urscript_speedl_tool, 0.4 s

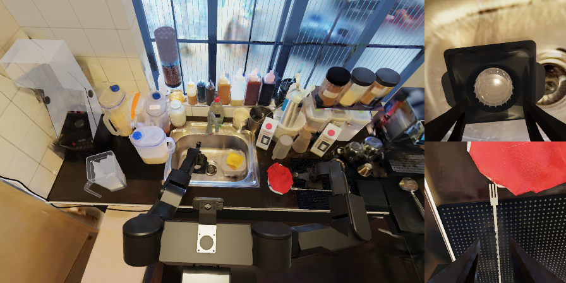R 490 1111 444, -5 100 2, 12 -1 99, 36. L -94 1318 678, 4 99 17, 98 0 -20, 64. Camera 1381, 0 84 54, 100 0 0

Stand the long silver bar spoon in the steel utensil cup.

speedl(in_tool([-0.016, -0.006, 0.051, 0.04, -0.05, -0.07]), a=5) # right
rq_move(164) # right
speedl(in_tool([-0.003, 0.002, 0.001, -0.01, -0.01, 0.01]), a=5) # left
rq_move(89) # left
